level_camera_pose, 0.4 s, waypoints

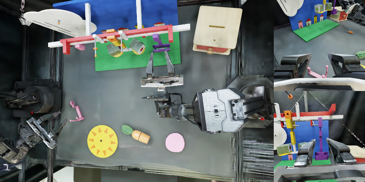R -79 671 157, -4 -42 91, 100 0 4, 40. L -496 733 -70, 62 42 66, 74 -4 -67, 39. Camera 875, -23 97 5, 97 23 0
R480668289496458591600500504040 L376683232562542566574496433039

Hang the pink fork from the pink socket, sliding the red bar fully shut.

L364705221586530541543500410039
